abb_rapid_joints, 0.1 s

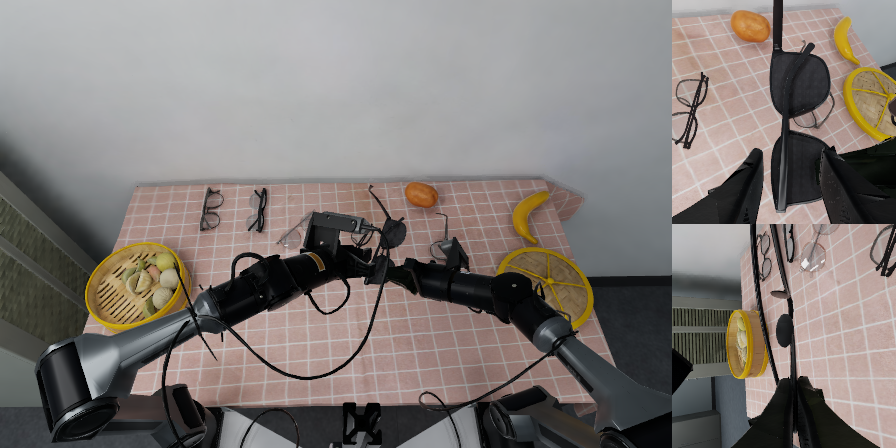R joints 17 63 -31 81 38 -25, 236 -85 218, 44 77 -47, -4 -50 -86, 3. L joints -55 76 -62 16 27 -48, 249 -19 278, 55 -58 -60, -46 -81 37, 32. Camera -121 19 923, 56 0 -83, -1 -100 -1
T_ROB_R: MoveAbsJ [16.8,63.5,-30.6,80.9,37.8,-24.8], vmax, fine, tool0;
T_ROB_R: g_MoveTo 2.5;
T_ROB_L: MoveAbsJ [-55.2,76.3,-61.8,16.2,27.0,-48.1], vmax, fine, tool0;
T_ROB_L: g_MoveTo 32.1;

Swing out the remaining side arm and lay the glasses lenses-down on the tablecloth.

T_ROB_R: MoveAbsJ [16.7,62.5,-30.1,81.5,38.4,-23.8], vmax, fine, tool0;
T_ROB_R: g_MoveTo 0.0;
T_ROB_L: MoveAbsJ [-56.7,78.1,-61.0,21.8,26.4,-54.3], vmax, fine, tool0;
T_ROB_L: g_MoveTo 32.2;
